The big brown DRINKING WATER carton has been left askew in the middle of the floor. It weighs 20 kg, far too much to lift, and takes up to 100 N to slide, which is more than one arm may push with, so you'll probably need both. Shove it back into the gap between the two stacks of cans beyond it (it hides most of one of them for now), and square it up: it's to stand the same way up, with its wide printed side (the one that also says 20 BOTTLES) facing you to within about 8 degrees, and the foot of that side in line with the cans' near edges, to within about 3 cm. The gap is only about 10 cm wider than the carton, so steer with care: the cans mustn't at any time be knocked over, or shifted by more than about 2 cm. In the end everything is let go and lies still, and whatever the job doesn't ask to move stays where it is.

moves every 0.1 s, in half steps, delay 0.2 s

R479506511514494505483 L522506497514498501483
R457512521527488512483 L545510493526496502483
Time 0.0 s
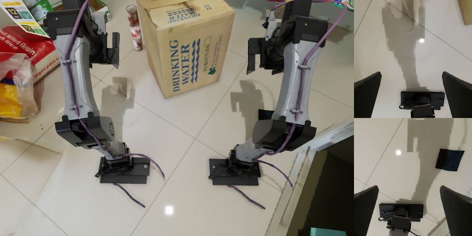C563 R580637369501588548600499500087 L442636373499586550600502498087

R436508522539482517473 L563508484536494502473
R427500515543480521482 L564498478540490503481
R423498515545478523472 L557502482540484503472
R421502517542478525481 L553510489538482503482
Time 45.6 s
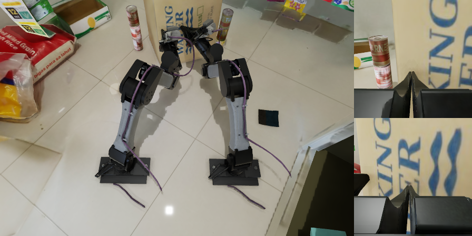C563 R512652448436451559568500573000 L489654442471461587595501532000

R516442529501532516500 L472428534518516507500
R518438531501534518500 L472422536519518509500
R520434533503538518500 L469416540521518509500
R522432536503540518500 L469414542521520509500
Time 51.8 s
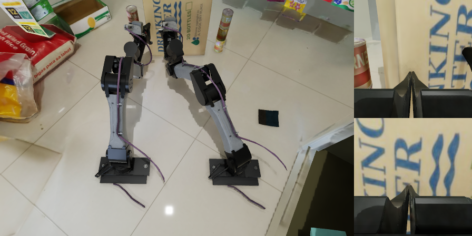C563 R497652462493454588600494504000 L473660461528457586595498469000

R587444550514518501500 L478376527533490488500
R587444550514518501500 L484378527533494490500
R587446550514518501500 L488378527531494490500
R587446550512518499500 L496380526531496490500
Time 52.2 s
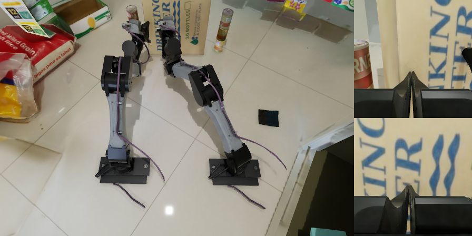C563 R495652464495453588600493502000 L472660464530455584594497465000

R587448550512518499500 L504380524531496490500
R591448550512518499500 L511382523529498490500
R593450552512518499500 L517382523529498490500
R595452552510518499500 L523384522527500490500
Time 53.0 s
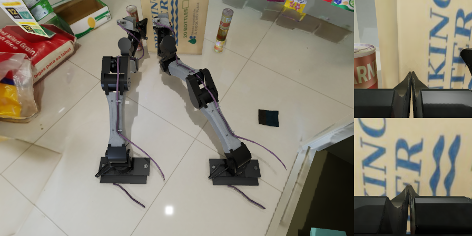C563 R493652467500454589600491495000 L469660469536453581590496457000

R605462549504520498500 L551400515523504491500
R607466547502520498500 L557406518520504493500
R607470547500520498500 L561410518518506493500
R603472543502518500500 L559412516518504493500
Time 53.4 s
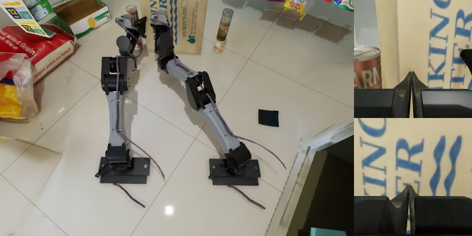C563 R491652469504457590599490491000 L468660471538453579589495454000

R600474539506516500500 L555414514520502493500
R579482521508518507500 L540426509520500497500
R564490508505522508500 L528438504520498499500
R554494500503524512500 L520446501520496499500
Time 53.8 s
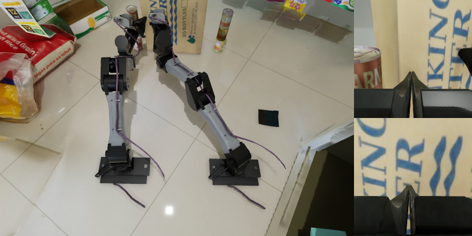C563 R491652469506460591599489489000 L468660471542452577586496450000

R545496491503524510500 L515452491518494499500
R537500486501522510500 L511456483516494499500
R519508483498516506500 L510460477514494499500
R503514482496510502500 L506468474510494499500
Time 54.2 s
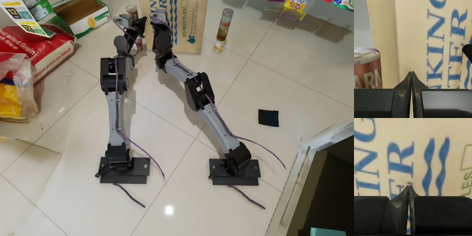C563 R495650468514458590598495482000 L468660471545451575585498447000

R497504482498506502500 L504476474506496498500
R491482479 L504476472506498500500
R487474477 L502470472506498502500
R487468477504502502500 L500468472506498502500
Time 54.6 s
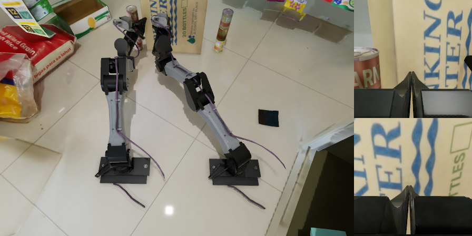C563 R497656466521461590597495476000 L468660469544449574586498448000

R491464477 L498468470506498502500
R495462482 L500468474506500502500
R499462486 L503470480506500502500
R503462490 L503470482506500502500
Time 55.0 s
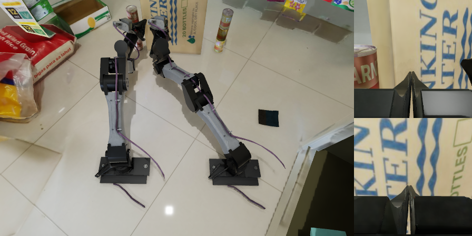C563 R495657464521462590597495475000 L468660467544449574586498448000

R503462492 L503470482506500502500
R503462492 L503470482506500502500
R503462492 L503470482506500502500
R501462492 L503470482506500502500
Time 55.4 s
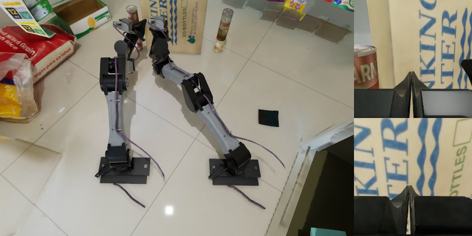C563 R494657464522462590597495475000 L468660467544449574586498448000

R503462492 L503472486
R503460492 L503482492
R501460492 L502496496
R503460492 L502506500
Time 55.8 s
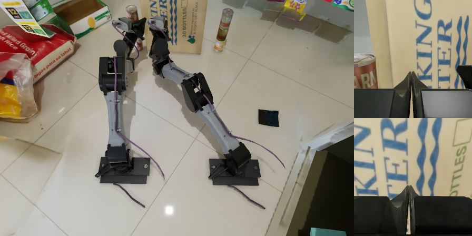C563 R495657464522462590597495475000 L469656465544447573586500448000

R503460492 L502508500
R501462492 L502506500
R501462492 L502506500
R501462492 L502506500
R501462492 L502506500
R501462492 L502506500
R500464494 L502504500
R500476496 L500504500
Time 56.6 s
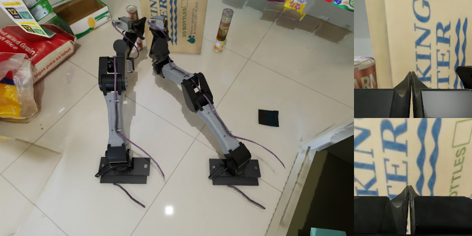C563 R495656463522461590597495474000 L469656465544447573586500448000

R498490498
hold
hold
hold
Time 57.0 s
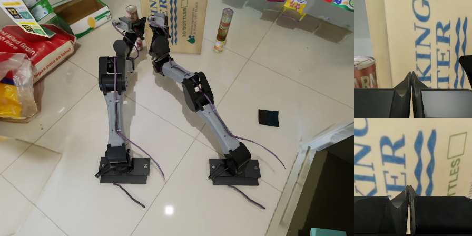C563 R495652463522460589597497474000 L469656464544447573586501448000

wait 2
R504502470488500503514 L494500474490500505514
R512502443478500507509 L488498445481500511509
R512490447483500509506 L487484451485500511507
R512472443489502517540 L481468451491498513540
R516492447485502515540 L479482453487498513540
R519516449479504513525 L481498453483498513524
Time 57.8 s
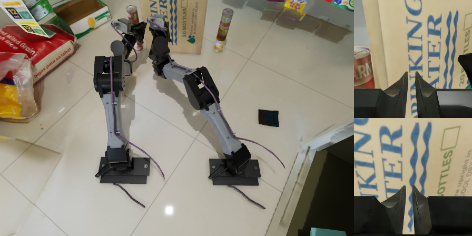C563 R495652455521469593597493476017 L468656457546456577585499448019

R515518459481502511500 L483496459487500511500
R512514465485502511537 L484494465491500509537
R512512473489502511535 L486498473491500507536
R510512477491502511519 L487502479492498505520
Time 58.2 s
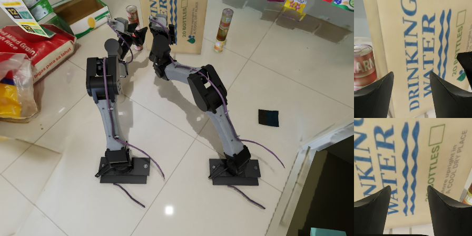C563 R498651447522479595597493476059 L466654449548465580586500448059

R509514481491504509500 L489502483492498505500
R507514482491504507500 L489500485494498506500
R507512482491502507500 L487498485496498506500
R507512482492502505500 L485498485494498506500
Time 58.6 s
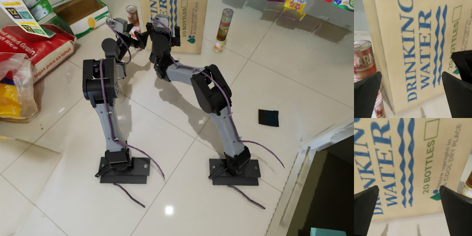C563 R498651443523483596597495476086 L466654445550470582585500448086

R507510486494502506500 L487502487494500504500
R505510492496502506500 L488500493
R504512496498502504500 L490502497
R504516498 L492506501
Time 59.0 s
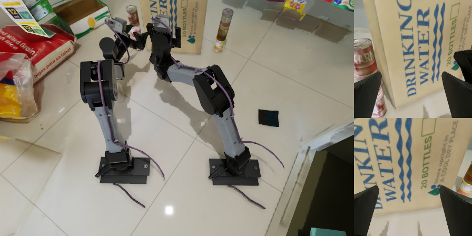C563 R499651440523487596597495476086 L465653442550473582585501448086

R504516498 L492506501
R504512498 L492506501
R502510498 L490506501
R502510500 L492506501
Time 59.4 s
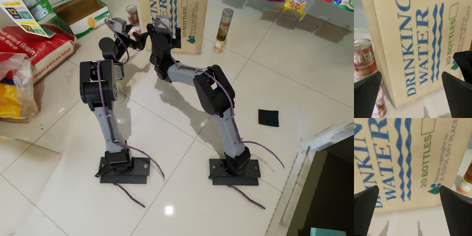C563 R499651440523487596597495476086 L465653442551473582585501448086

R502510500 L490506501
R504510500 L490504501
R504510500 L492504501
R504510500 L492504503
R504510500 L490504501
R502510500 L490504501
R502508500 L490504501
R502508500 L490504501
R502508500 L490504501
R502508500 L492504501
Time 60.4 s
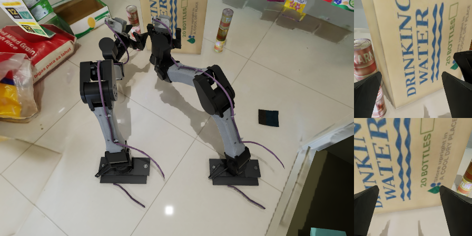C563 R499651440524487596597496475086 L465653442551474582585501447086

R502506500 L496502502
R500506500
R502506500
R502506500
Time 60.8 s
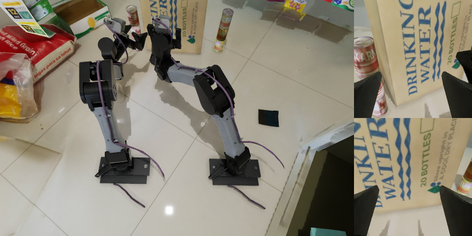C563 R499652439524488596597496475086 L464654442550474583585500448086

R502506500
R500504500
R500504500
hold
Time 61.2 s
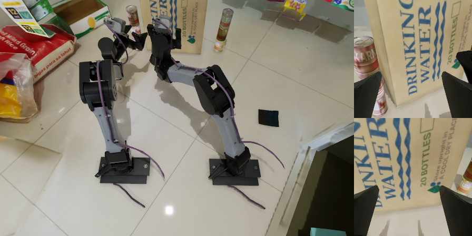C563 R499652439524488596597496475086 L464654442550474583585500448086

R500504502
R500504500
hold
R500504502
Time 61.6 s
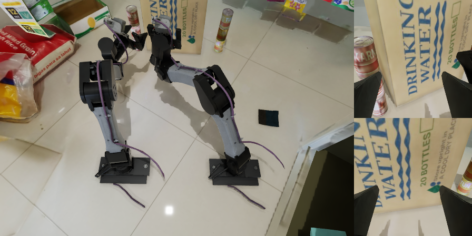C563 R500652439524488596597496475086 L464654442550475583585500448086

hold
hold
hold
hold
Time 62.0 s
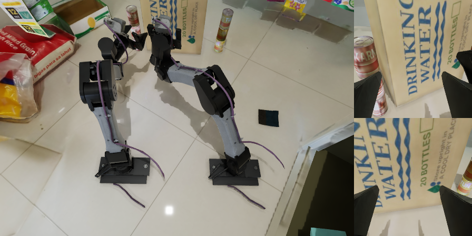C563 R500652439524488596597496475086 L464654442550475583585500448086

done
